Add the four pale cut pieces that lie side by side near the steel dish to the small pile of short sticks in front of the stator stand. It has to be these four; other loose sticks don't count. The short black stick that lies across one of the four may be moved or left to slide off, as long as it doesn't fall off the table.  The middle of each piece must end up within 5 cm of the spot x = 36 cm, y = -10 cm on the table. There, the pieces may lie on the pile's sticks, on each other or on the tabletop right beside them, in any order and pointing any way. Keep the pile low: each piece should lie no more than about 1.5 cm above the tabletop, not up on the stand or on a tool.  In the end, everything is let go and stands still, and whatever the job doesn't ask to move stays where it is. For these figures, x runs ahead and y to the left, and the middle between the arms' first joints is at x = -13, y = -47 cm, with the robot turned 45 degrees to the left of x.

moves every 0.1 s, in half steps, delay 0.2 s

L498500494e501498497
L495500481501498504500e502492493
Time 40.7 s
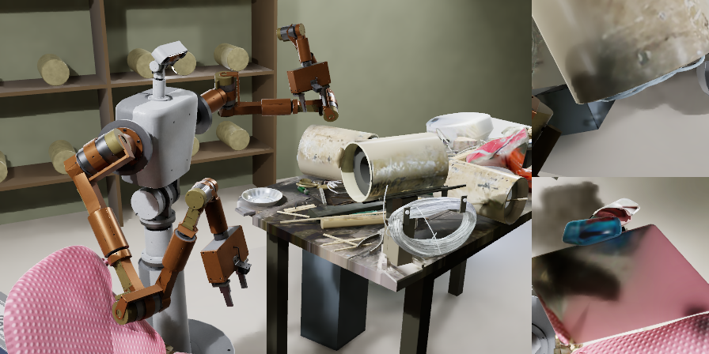C521 R481708575523597491465499406084e427712577 L546639796521598492416514448084e561638833

L486502456502498510500e503486480
L475504432501498515500e505480468
L466506412502498516500e504472458
L460510397504494518500e505464449
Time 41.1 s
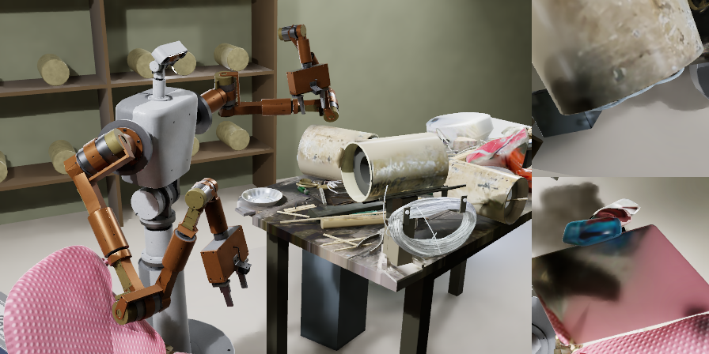C521 R481708575523597491465499406084e427712577 L542640787514599493415509448084e562636828

L454516385507492519500e502460440
L448522374508488521500e499456434
L446530369509484518500e496452429
L445538367510480516500e492448426
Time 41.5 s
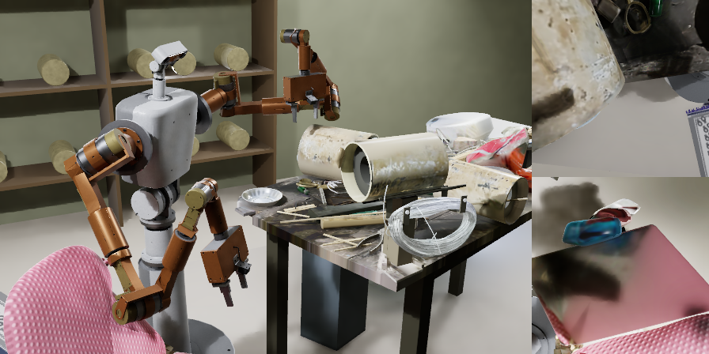C521 R481708575523597491465499406084e427712577 L532644762499600498418498443084e562628816

L449548365509476512500e487446424
L458556368507472508500e483446423
L469564375508470504500e479448425
L481570383506468500500e473448427
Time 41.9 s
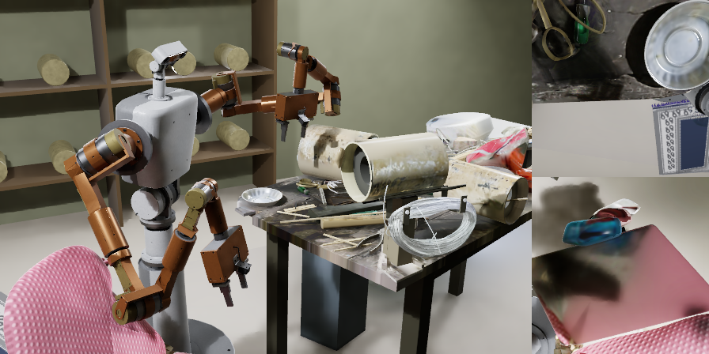C521 R481708575523597491465499406084e427712577 L520655733489599503429494430084e559618799

L494572391505468496500e471450432
L509572401502470493500e470454436
L520566414500470489500e469460443
L529558428500474487500e471464451
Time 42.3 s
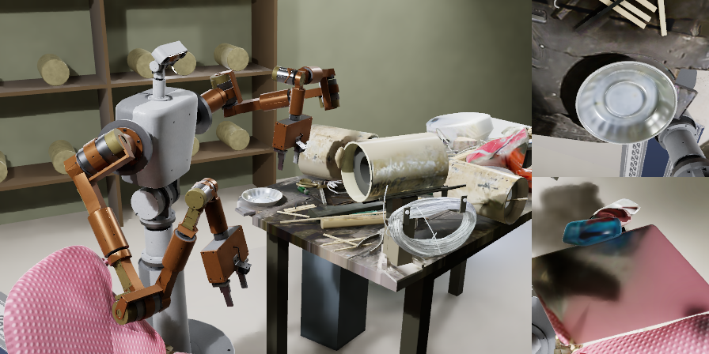C521 R481708575523597491465499406084e427712577 L518673706491599504449498414084e553607783

L534548441498478488500e474470458
L534536454496482489500e478476470
L529524468497488491500e484482480
L519512482498492494500e491490488
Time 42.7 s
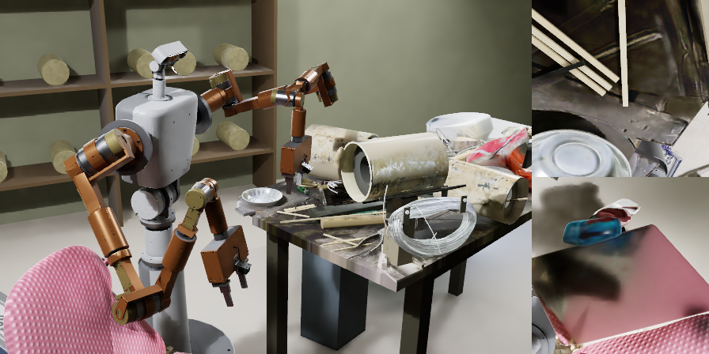C521 R481708575523597491465499406084e427712577 L523683695498600501461500408084e548602775

L509500495e497496497
L504494501
L505496502
L505496502
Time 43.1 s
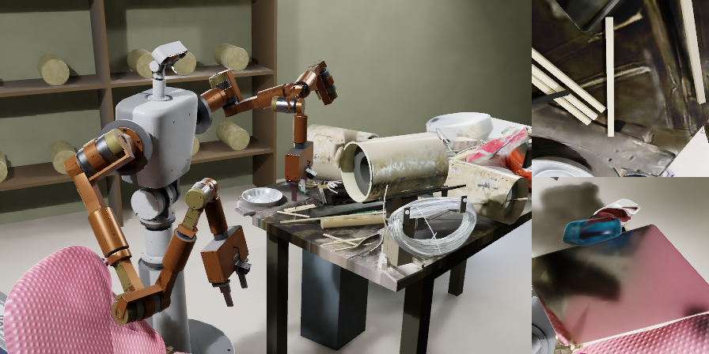C521 R481708575523597491465499406084e427712577 L525685693500600500464500407084e547600773

L503496503
L503496501
L499508504500500500478
L496518506500502500478
L494522506500502500470
L494524506500502500476
L496524508500502500469
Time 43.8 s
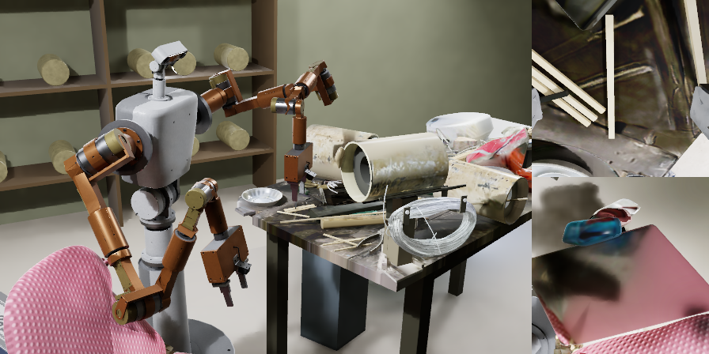C521 R481708575523597491465499406084e427712577 L525687693500600500463500407049e547601773

L498524507500502500475
L498524505500502500490
L497524503
L497524503
